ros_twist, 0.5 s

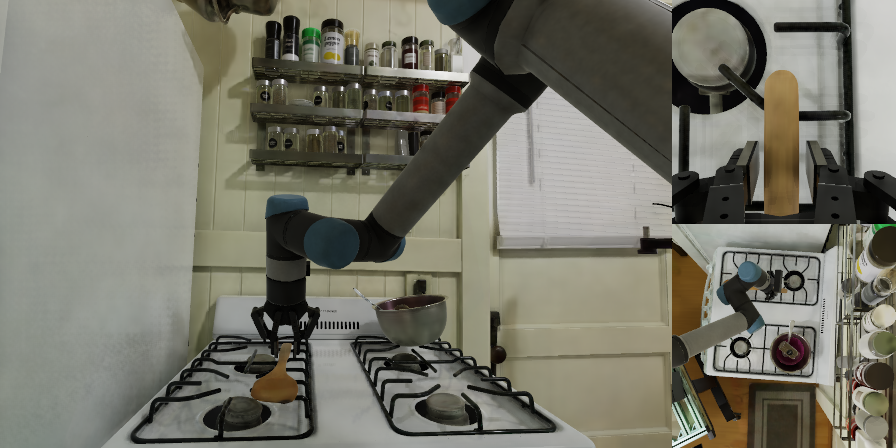R 635 314 40, 29 -10 -95, -32 -95 0, 29. Camera -52 502 229, 92 -39 8, -39 -92 2

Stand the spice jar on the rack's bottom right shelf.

twist: {linear: {x: 0.000, y: -0.001, z: 0.036}, angular: {x: 0.00, y: 0.00, z: 0.00}}
gripper: {position: 0.053}
